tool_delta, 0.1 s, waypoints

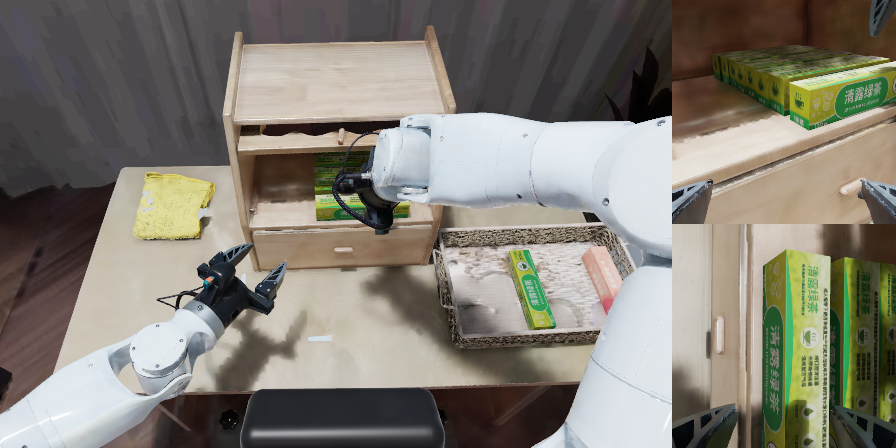R 61 655 520, -20 90 39, -5 -41 91, 45. L -124 705 428, 50 21 84, 86 0 -51, 70. Camera 910, 0 81 58, 100 0 0

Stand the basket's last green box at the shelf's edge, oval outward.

R471477468518495486501 L503524524511500497501
